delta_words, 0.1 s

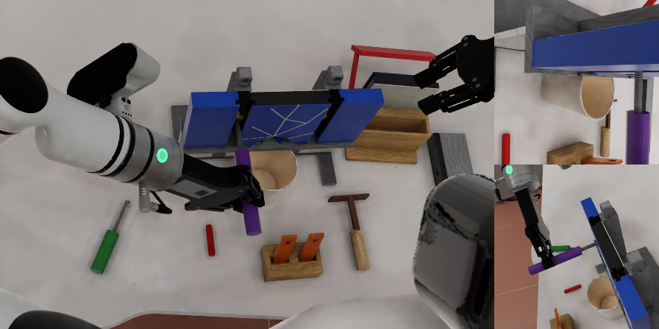R 326 613 378, -65 75 -15, 11 29 95, 38. L 129 703 262, 73 68 5, 68 -73 10, 17. Camera 860, 17 90 40, 98 -18 0

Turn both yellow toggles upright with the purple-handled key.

R right 1 up 2 away 7 tipaway 8 ccw 6 tipleft 1 open 1 L left 2 up 1 away 3 cw 1 tipleft 7 close 17
